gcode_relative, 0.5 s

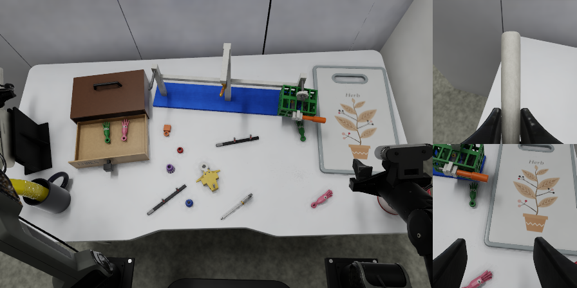R 222 -304 221, 74 5 -67, 6 -100 0, 55. L 444 610 174, 68 23 -70, 30 -95 -2, 16. Camera 3 -5 844, 40 4 -92, 0 -100 -4

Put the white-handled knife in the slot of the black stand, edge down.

T1 G91 G1 X0.0 Y0.0 Z0.0 A0.0 B0.0 C0.0 S56.1
T2 G91 G1 X0.2 Y-0.9 Z-11.5 A0.0 B0.0 C0.0 S0.0
